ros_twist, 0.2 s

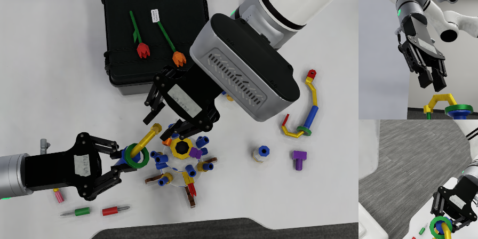R 308 42 433, -30 57 -77, 69 68 23, 25. L 272 94 376, 8 -99 8, -99 -7 10, 14. Camera 160 27 977, 27 -1 -96, -5 -100 0

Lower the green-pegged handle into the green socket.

right_twist: {linear: {x: -0.036, y: 0.051, z: -0.049}, angular: {x: 0.00, y: 0.00, z: 0.00}}
right_gripper: {position: 0.025}
left_twist: {linear: {x: 0.000, y: 0.000, z: 0.000}, angular: {x: 0.00, y: 0.00, z: 0.00}}
left_gripper: {position: 0.000}
